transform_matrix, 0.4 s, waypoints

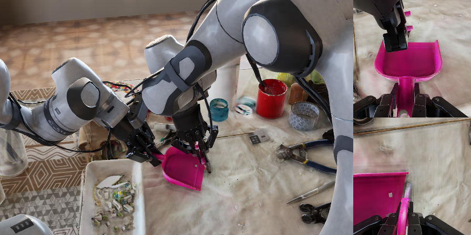R 482 -134 48, -20 -31 -93, -13 -93 34, 11. L 509 -10 41, -22 -59 -77, -94 34 1, 28. Camera -349 82 887, 76 -13 -63, -17 -99 0
right matrix: 0.971 -0.129 -0.202 0.482 -0.188 -0.933 -0.307 -0.134 -0.149 0.336 -0.930 0.048; gripper: 0.011
left matrix: -0.254 -0.942 -0.218 0.509 -0.732 0.335 -0.594 -0.010 0.633 0.009 -0.774 0.041; gripper: 0.028

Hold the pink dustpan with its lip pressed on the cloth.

right matrix: 0.968 -0.138 -0.212 0.481 -0.191 -0.949 -0.253 -0.115 -0.166 0.285 -0.944 0.048; gripper: 0.000
left matrix: -0.260 -0.940 -0.219 0.510 -0.732 0.340 -0.590 -0.009 0.630 0.007 -0.777 0.037; gripper: 0.000
